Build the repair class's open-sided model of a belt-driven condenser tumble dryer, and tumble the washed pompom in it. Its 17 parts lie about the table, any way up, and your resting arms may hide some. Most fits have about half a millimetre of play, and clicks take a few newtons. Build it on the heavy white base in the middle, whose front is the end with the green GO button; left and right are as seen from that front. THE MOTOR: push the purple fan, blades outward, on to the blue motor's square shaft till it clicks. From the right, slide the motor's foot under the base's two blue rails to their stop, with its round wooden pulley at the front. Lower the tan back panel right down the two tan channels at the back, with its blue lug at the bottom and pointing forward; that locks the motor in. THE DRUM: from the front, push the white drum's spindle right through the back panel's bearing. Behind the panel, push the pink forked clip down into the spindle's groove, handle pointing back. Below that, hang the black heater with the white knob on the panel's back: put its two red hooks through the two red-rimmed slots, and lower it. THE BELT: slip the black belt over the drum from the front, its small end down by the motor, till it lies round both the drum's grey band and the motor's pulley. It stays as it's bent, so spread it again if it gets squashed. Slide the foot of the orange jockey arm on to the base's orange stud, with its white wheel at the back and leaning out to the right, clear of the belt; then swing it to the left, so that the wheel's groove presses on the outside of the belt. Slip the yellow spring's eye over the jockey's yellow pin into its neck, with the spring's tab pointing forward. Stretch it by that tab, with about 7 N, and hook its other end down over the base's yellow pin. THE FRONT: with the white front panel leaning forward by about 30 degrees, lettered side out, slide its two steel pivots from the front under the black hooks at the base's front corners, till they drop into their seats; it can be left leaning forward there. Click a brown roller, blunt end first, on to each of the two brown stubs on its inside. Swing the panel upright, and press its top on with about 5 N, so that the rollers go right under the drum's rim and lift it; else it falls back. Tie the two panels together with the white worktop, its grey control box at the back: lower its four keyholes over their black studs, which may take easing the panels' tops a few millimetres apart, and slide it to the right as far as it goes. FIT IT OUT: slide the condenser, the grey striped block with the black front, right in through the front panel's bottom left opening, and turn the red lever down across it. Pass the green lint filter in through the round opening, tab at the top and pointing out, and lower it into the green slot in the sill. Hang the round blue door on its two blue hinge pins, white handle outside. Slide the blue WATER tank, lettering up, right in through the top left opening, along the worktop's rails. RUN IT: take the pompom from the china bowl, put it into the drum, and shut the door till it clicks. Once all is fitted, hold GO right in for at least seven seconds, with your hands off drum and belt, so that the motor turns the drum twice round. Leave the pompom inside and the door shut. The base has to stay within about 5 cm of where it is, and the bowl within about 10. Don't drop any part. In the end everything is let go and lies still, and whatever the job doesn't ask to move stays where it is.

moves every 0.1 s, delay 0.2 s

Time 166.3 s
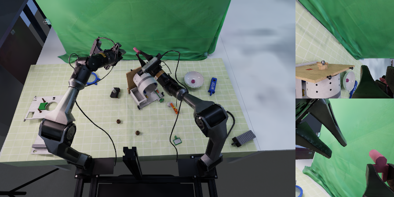C561 R487658398434479572574470560019 L470656395551550570549416524028

L513490499498506494500
L511491500499505495500
L510492500499505496500
L509492500500504496500
L509492499500504496500
